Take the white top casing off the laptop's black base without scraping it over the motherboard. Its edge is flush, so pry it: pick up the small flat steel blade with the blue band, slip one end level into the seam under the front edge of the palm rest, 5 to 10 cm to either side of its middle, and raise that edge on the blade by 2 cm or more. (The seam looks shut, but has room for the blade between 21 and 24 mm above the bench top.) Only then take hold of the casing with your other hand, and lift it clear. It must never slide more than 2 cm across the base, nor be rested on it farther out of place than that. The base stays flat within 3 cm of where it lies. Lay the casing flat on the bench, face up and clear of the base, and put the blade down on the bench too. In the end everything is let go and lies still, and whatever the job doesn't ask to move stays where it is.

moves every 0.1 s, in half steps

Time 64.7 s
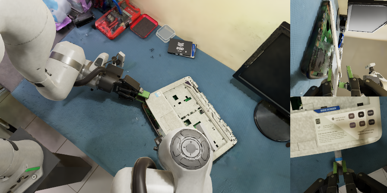C572 R520683256498600499551500414012e515537173 L506682308592517466524404515033e432557295

L515506497
L513506498
L515504494
L515506494
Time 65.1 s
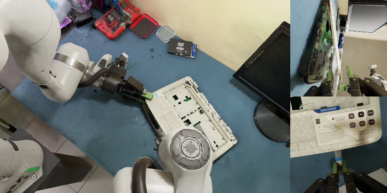C572 R520683256498600499551500414012e515537173 L509683307592517466523404515033e433558295

L509504496
L509504499
L509504499
L508504497498500501467
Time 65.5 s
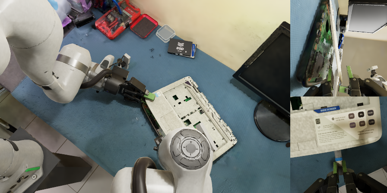C572 R520683256498600499551500414012e515537173 L510683307592517466524404515031e434558294

L503504498498500501467
L501502502500500500470
L499502503500500500480
L499502503500500500490
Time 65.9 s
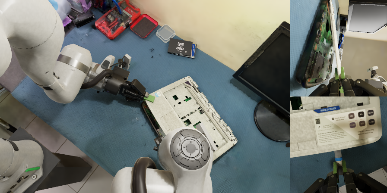C572 R520683256498600499551500414012e515537173 L511683307592517466524404515005e434558294

L498502501500500500495
L498502501500500500495
L500502500500500500495
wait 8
R489500495 L497484499501500494495
R480502489501498497490 L497470499502500489495
R474504484 L496456498503498486495
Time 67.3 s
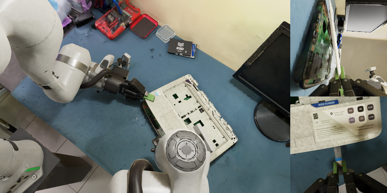C572 R518683255498600499552500415012e514537172 L510681307593514466520403514005e433558295

R474504484 L495454493501498487495
R478504486502498499490 L475462505499498488495
R475504486 L456470521499496491495
R478504486 L436482535499496496495
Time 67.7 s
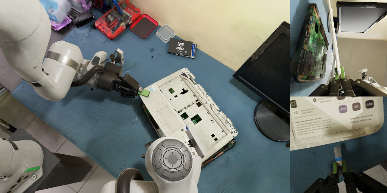C572 R514683252499600500553500415012e513537169 L504676310595509469514402514005e429556296

R482504488501500497490 L438484533499496498495
R483502493 L441486531497496499495
R488502494 L462488519
R496502498 L461488517499498498495
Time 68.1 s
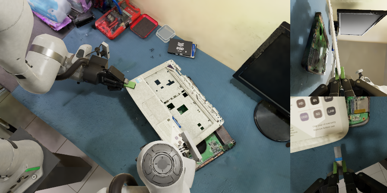C572 R511683251500600500553500415012e512537168 L493675317595510471514402515005e424555298

L454490525497498499495
L435488536497496499495
L456486521
L464490515499498498495
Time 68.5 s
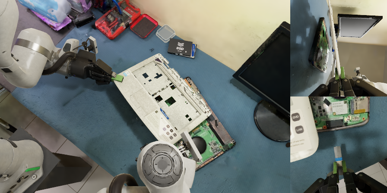C572 R511683251500600500553500415012e512537168 L483675322596510474515403517005e420555301

L458492520498498501495
L432490532498496501495
L455486519
R500510500 L463488513496498498495
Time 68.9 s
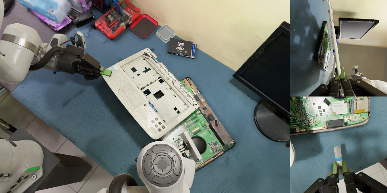C572 R511684251500600500553500415012e512537168 L473674328596511476516403518005e416555303

R500520500 L455492516
R500526500 L430492529497498499495
R501516502 L454488518
R501514502 L462490512497500499495
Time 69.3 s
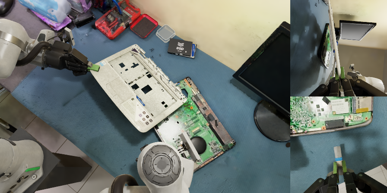C572 R511688251500600500553500415012e513537174 L462674332597512477517403519005e412556305

R500518500 L455492512497498502495
R500528500 L428490523
R501518502 L453488513
R501514502 L462490509497500499495
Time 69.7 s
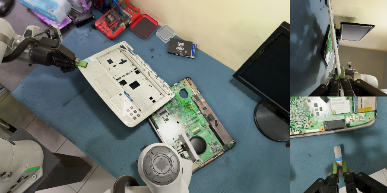C572 R511692251500600500553500415012e515538179 L451674336597514479518404521005e409556307

R500516500 L455494512496500501495
R500526500 L429490520496498501495
R501518502 L451488514
R499514503 L462492512497500499495
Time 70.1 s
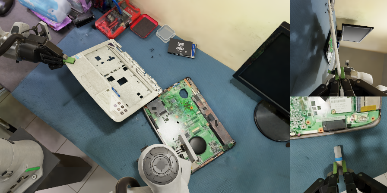C572 R511696251500600500553500415012e517539184 L439674339597515480520405523005e405558310

R499516503 L456492514497500502495
R500526500 L430490522
R504518502 L453486513
R504508502 L461492510497500499495
